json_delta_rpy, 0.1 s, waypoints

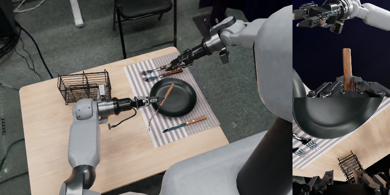R 596 -114 150, 17 81 -56, -80 44 40, 35. L 452 -32 170, -16 -99 2, -60 12 79, 14. Camera -46 204 1036, 51 -17 -84, -33 -94 -1

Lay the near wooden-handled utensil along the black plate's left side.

{"right": {"position": {"x": -28.6, "y": 17.1, "z": 21.6}, "rotation": {"roll": 9.8, "pitch": 8.6, "yaw": -7.3}, "grip": 0.43}, "left": {"position": {"x": 15.3, "y": 20.9, "z": 6.4}, "rotation": {"roll": -4.4, "pitch": 10.0, "yaw": 5.7}, "grip": 0.00}}
